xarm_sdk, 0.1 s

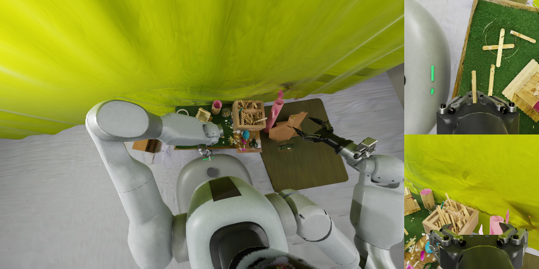R 299 -466 276, 77 29 -57, 37 -93 2, 97. L 306 6 47, 0 0 -100, 99 11 0, 7. Camera 210 53 899, 17 -3 -98, -16 -99 0
right.set_servo_cartesian([298.6, -466.2, 275.6, 178.5, -55.3, 22.7])
right.set_gripper_position(850)
left.set_servo_cartesian([306.2, 5.7, 47.1, -179.9, -0.2, 96.1])
left.set_gripper_position(66)

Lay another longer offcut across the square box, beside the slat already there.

left.set_servo_cartesian([326.0, 10.5, 96.6, -180.3, 0.1, 81.3])
left.set_gripper_position(32)
